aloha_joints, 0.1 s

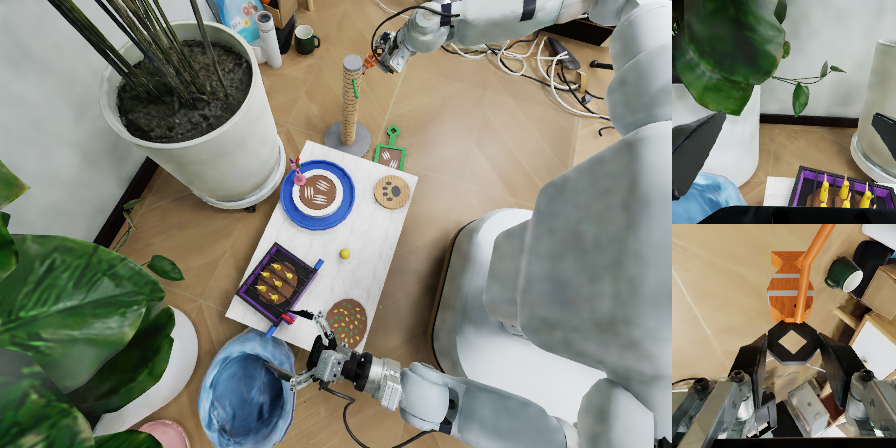R joints -40 12 -9 95 -32 -32 -50, 485 -621 348, 43 -49 -75, 86 -2 51, 38. L joints 94 -79 -41 -130 -18 7 2, 454 276 489, 100 -1 -1, -1 -100 4, 100. Camera 357 189 1068, 10 -27 -96, -94 -33 0
[1.646, -1.376, -0.723, -2.265, -0.310, 0.120, 0.031, 1.00, -0.697, 0.212, -0.155, 1.653, -0.553, -0.559, -0.881, 0.38]

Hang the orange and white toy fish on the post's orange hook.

[1.646, -1.376, -0.723, -2.265, -0.310, 0.120, 0.031, 1.00, -0.679, 0.245, -0.166, 1.662, -0.590, -0.584, -0.908, 0.00]
